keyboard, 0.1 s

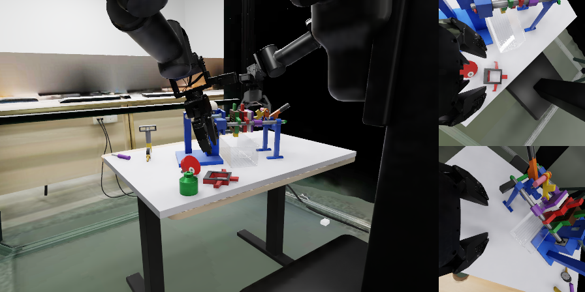R 146 247 1177, -4 90 -44, -89 16 42, 76. L -16 231 784, 31 95 -3, -15 2 -99, 79. Camera 313, 0 26 96, 100 0 0

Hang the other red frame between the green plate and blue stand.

L> a3 f4 s1 x1
